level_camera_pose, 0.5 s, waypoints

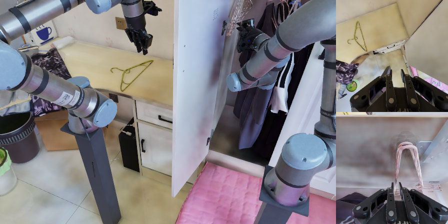R 334 507 1211, -31 -1 95, -1 -100 -1, 20. L -106 528 1015, 12 98 13, 75 0 -67, 31. Camera 974, 0 65 76, 100 0 0
R584627553469499595499400499020 L473632504512598513575500433031

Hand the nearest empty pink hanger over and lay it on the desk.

R585625552469499595498400498000 L473632504512598513575500433030
